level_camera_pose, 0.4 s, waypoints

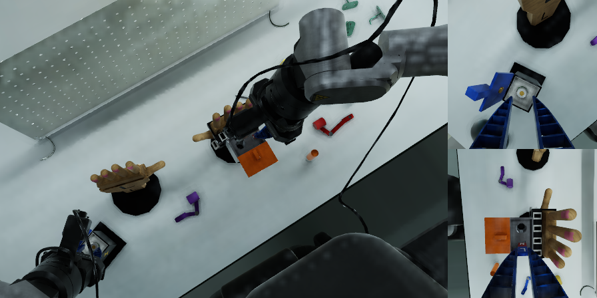R 68 830 207, -28 95 -13, -50 -4 86, 16. L -293 951 -37, 5 95 30, 98 1 -18, 29. Camera 1055, 0 98 20, 100 0 0
R517707302472595487450496586016 L427738241505595530598501482029

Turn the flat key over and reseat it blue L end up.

R517709302471595488451496587010 L427738241505595529598500482030
